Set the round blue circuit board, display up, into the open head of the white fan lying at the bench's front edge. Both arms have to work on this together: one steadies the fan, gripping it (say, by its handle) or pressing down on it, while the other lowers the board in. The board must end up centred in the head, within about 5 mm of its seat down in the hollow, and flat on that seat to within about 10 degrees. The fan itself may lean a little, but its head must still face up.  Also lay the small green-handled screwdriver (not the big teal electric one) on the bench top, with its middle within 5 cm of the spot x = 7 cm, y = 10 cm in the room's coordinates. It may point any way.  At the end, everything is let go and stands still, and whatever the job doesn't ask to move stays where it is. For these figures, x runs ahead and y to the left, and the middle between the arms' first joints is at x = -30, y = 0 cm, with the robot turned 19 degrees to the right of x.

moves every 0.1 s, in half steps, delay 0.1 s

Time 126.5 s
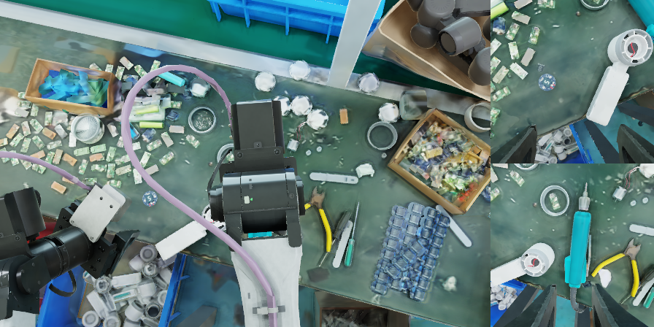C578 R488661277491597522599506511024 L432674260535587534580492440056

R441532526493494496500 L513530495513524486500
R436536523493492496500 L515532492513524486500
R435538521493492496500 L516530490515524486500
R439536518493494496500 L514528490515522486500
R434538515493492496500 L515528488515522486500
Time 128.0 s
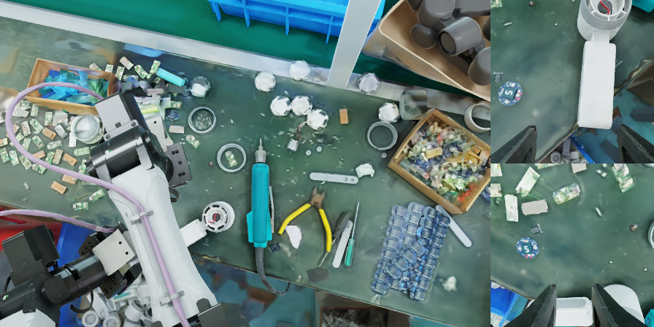C578 R445690282495600505595504532024 L434695250555575538558499419056

R464530489496496493500 L520500491515512488500
R462534489496496491500 L519502487513510486500
R462536487496496491500 L519502487513510486500
R471530485494498491500 L518498489511508487500
R482522488496498493500 L518498489509508487500
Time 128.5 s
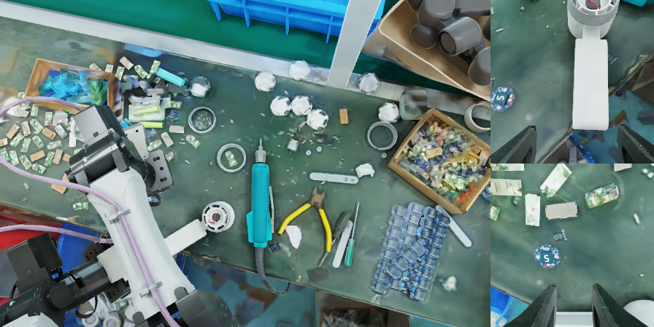C578 R437696280497600503593502536024 L435698248557571541554504416056

R490514492497500495500 L518496491507506488500
R492514492496500493500 L518496489505506486500
R489516490496498493500 L518496489505504486500
R489518488496498493500 L516496490505504486500
R490518484494498493500 L518496489505504486500
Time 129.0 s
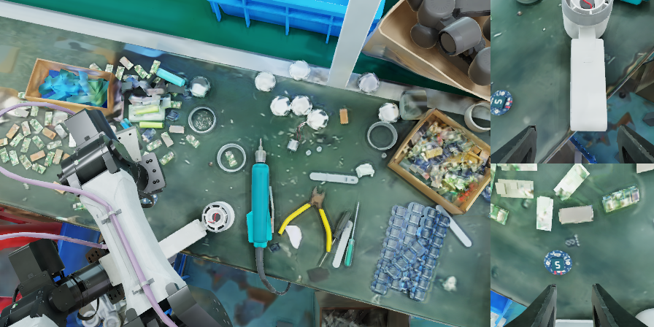C578 R433699279498600502593501537024 L435699248559569542552507415056

R493516487496498493500 L516494490505504486500
R498514490496500493500 L516494492503504487500
R500510492497500495500 L515492492503502487500
R501506496 L515492494501502487500
R503506495 L515492492501502487500
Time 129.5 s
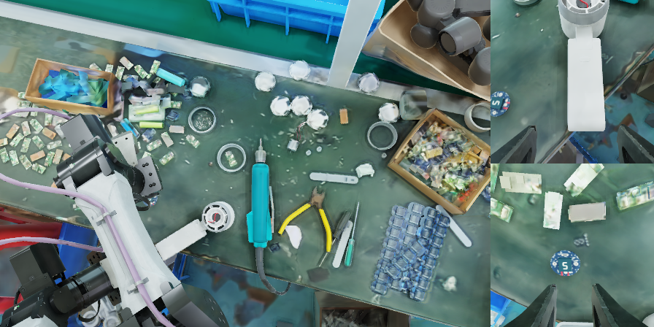C578 R432701278498600501593501537024 L435699247559568543551509415056

R503506495 L515492494501502487500
R503506495 L515494492499502490500
R503506495 L513496493498502492500
R503504495 L509498494497500495500
R502500493 L503498497
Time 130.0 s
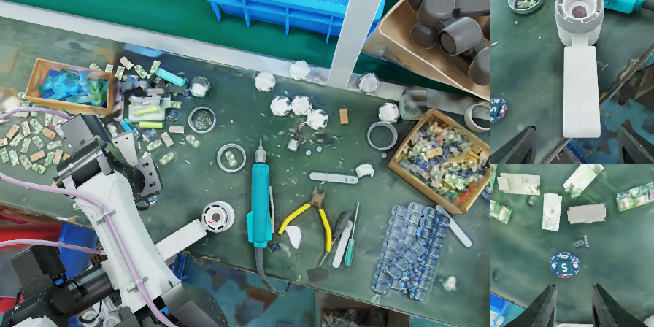C578 R432701278499600501593500537024 L437698247563565543551507414056

R503498495
R501498498
hold
hold
hold
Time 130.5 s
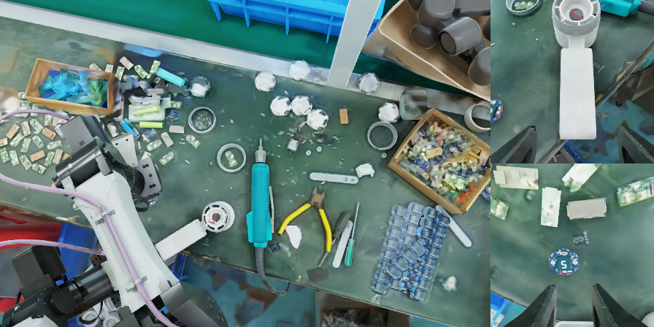C578 R432701277500600500593500537024 L438698246564565542551506414056

hold
R500502498 L500504502
R498506499 L503506505
R497510497 L508512508
R497516495 L511518512
R494524493 L514524513502498501500
R494530491 L510526516
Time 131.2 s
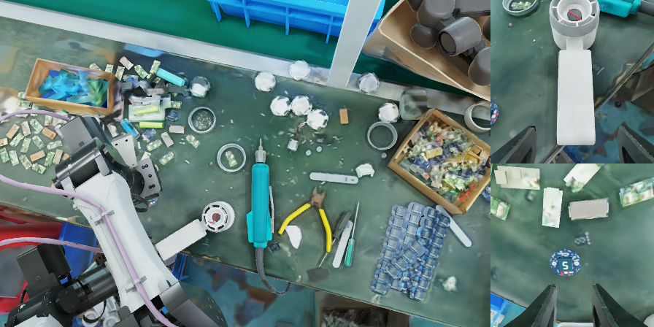C578 R432702277501600500593500537024 L439700247564564542551505414056

R492530492 L507526519503496505500
R492532492 L504526522503496505500
R493528496 L502528522505496505500
R494522500 L499532519503496505500
R495514503 L496524516504496507500
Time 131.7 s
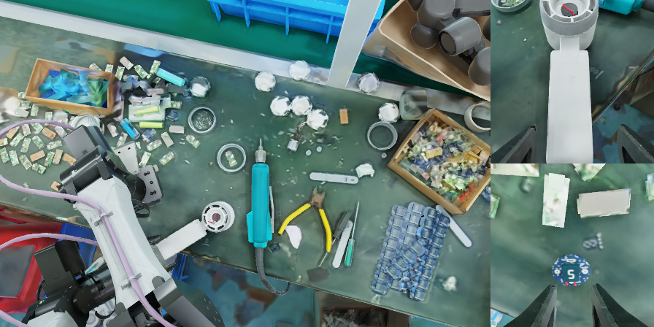C578 R431708274502600499593499538024 L442705248565564541551504414056

R496512501 L494520516506498507500
R498510500 L491518515506498509500
R500510498 L492524510504498507500
R500508498 L494520508502498508500
R500510498 L494520508502498508500
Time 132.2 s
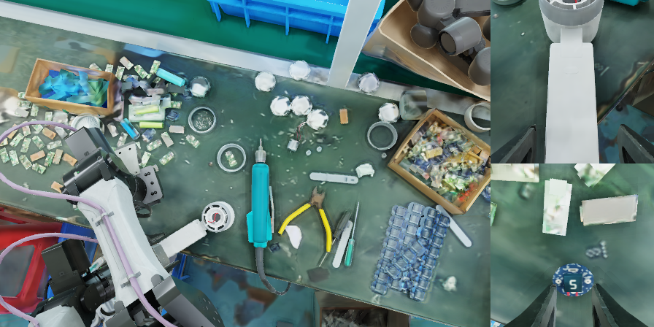C578 R430710275501600499593499537024 L443708249565563542551505414056

R500512498 L494522508502498508500
R501512498 L493518506501498506500
R501508498 L493514506501498506500
R500506498 L494508508502498508500
R500504498 L493506506502498508500
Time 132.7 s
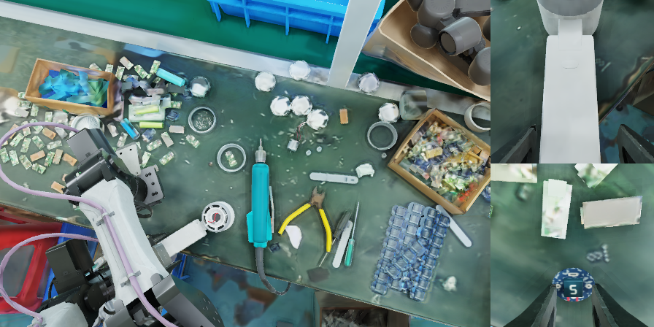C578 R430711275501600500593500537024 L443710249565563542551505414056

R501504498 L493508504501498506500
R501504498 L493508504501498506500
R501504498 L495506503
L495504503
R499496502
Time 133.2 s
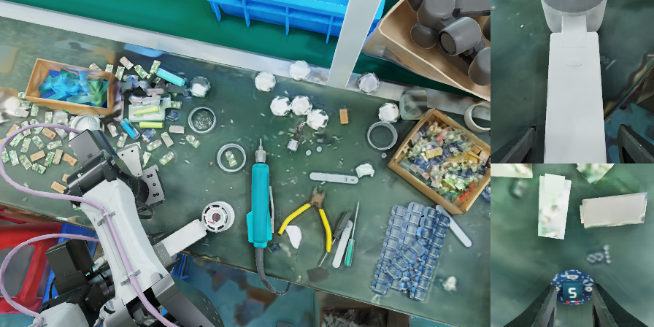C578 R430713274501600499593499537024 L442711250563564543551507415056

R499494502
R499494502
R499494502
R499494502
R499494502
R497494505
R495494505504498501500
R495500505
R497506505502498500500
R497506505
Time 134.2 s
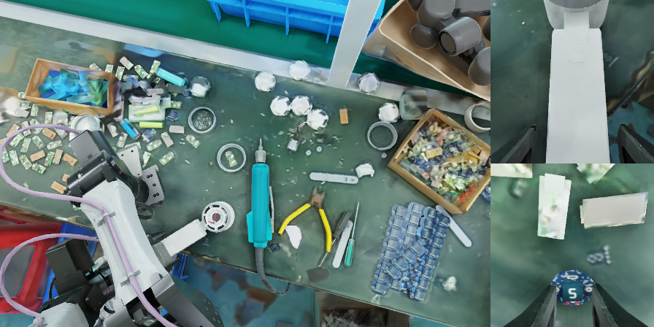C578 R430713274501600500593499537024 L442711250563565544552508415056

R497506505
R497506505500500502483 L502500500500500500471
R497506505500500502483 L502500500500500500471
R497506503500500500492 L502500500500500500484
R498506500500500500495 L500500500500500500492
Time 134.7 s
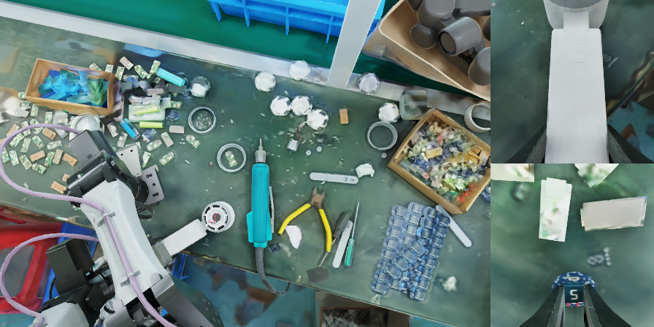C578 R430713275501600500593499537013 L442711250563565544552507415035

R498506500500500500495 L500500500500500500492
R499506502500500500495 L500500500500500500492
R494482510503500503490
R488456518508500506490
R494436516508500506490
R505424505
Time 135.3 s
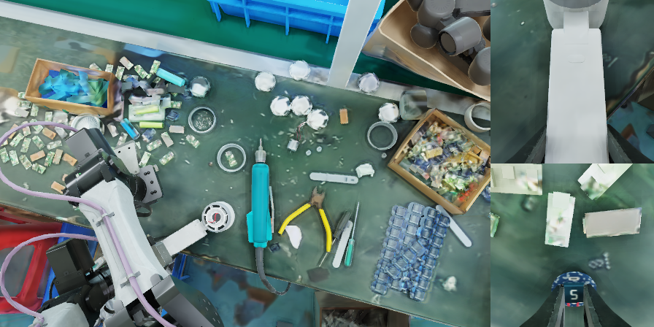C578 R429711277499600503593500537012 L442711250563565543552507415036

R532416488500504498490
R552402478499506496490
R549406481501506498490
R563418480503510495490
R574440475502512493490
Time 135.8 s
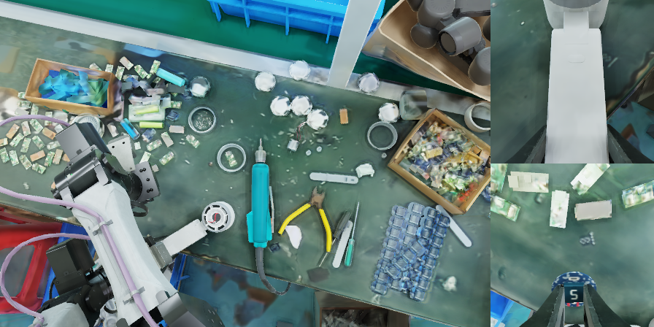C578 R431699276497600506593500536012 L442711250563565543552507415036

R581460469500514492490
R578464474502516493490
R570460482510516498490
R566460485512516499490
R564462484514516498490
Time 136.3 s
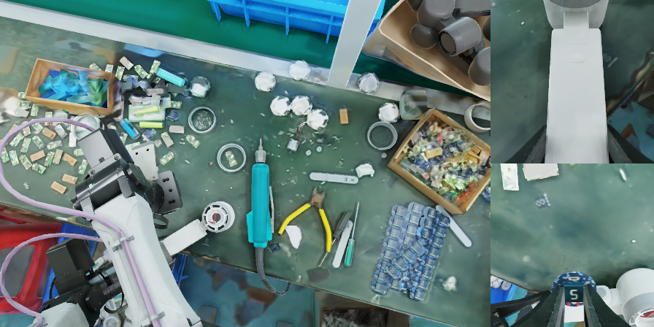C578 R444694271502600506595496530012 L442711250563565543552507415036

R562464484515516500490
R561472482515516500490
R563476480514516498490
R561484482514516498490
R558488483512516499490
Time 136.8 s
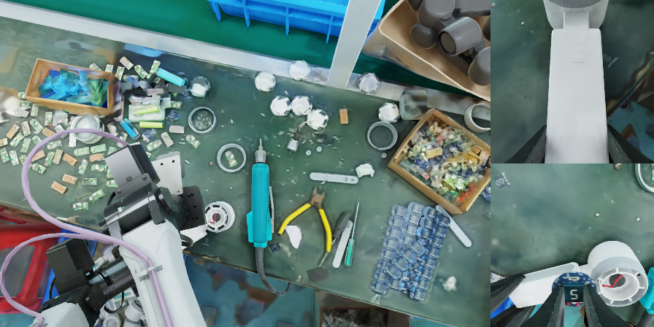C578 R455691266503599512597494522012 L442711250563565543552507415036

R543490489510512499490
R535496493508510500490
R530500494508508500490
R529502493506508500490
R527500493506508500490
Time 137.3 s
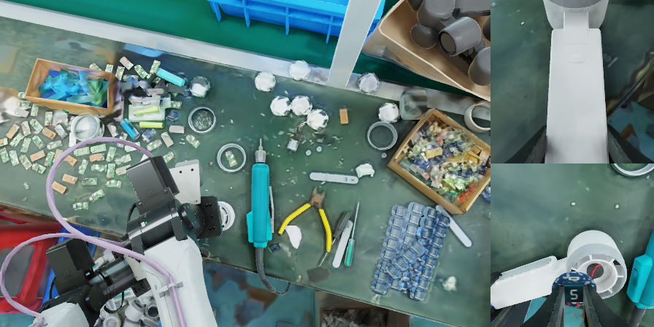C578 R462693264504599515598493517012 L442711250563565543552507415036

R522492496506506500490
R518494497506504500490
R518496497504504499490
R519502495
R519502495
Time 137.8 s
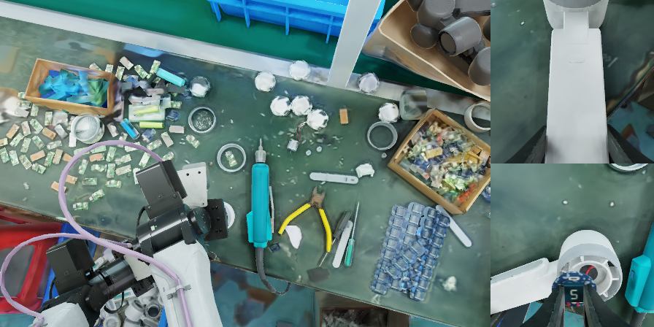C578 R464695264504599516599494515012 L442711250563565543552507415036

R519500493
R515496496
R514492497
R513492495
R515492494
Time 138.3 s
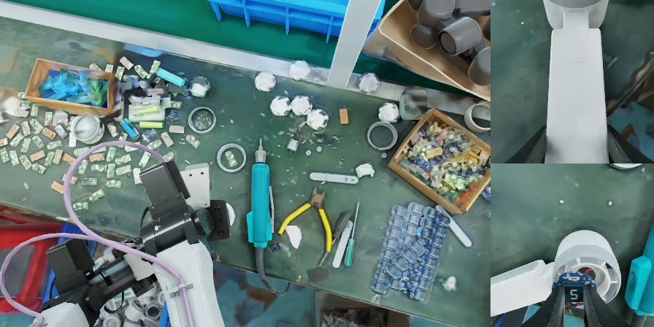C578 R464696264504599516599494514012 L442711250563565543552507415036

R515492492
R513490495
R507490496
R505494497
R503500495
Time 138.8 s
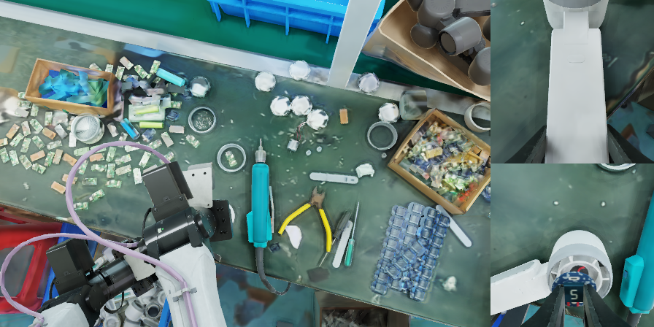C578 R466695264504598518599493513012 L442711250563565543552507415036

R502502493
R501502496
hold
hold
hold
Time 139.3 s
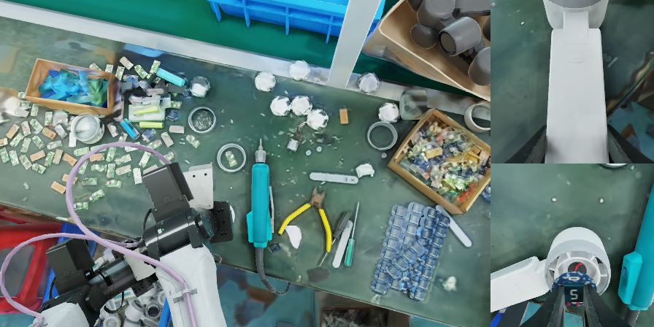C578 R466695263505598517599493513013 L442711250563565543552507415036

hold
R500502500
R502504501
R504510501
R505514503498500499490
R503518505
R502520508498500499490
R500526508
R500532506496500499490
R500536506493500498490
